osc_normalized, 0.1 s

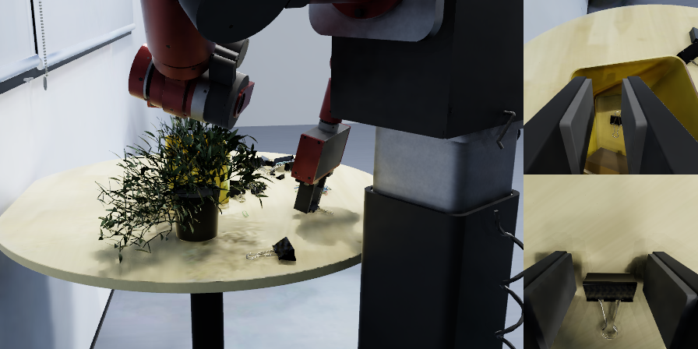R 333 -62 21, 22 10 -97, 40 -92 0, 45. L 620 20 148, 60 -38 -70, -61 -79 -9, 17. Camera -503 771 411, 73 -63 -28, -65 -76 0

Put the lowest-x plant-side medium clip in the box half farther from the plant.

[0.002, -0.002, -0.003, 0.000, 0.000, -0.014, 0.55, 0.000, 0.000, 0.000, 0.000, 0.000, 0.000, 0.60]
